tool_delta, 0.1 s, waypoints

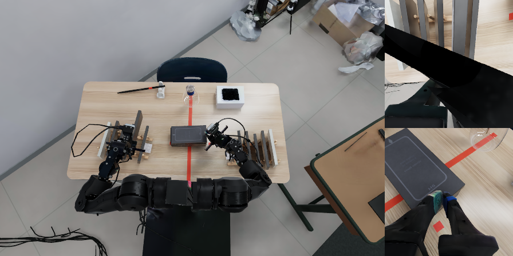R 60 1115 365, -60 58 55, 67 0 74, 0. L -299 997 265, -6 94 34, 97 13 -19, 13. Camera 1210, -1 94 33, 100 1 0

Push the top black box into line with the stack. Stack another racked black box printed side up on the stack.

R493495505500502501500 L516502490504502507487
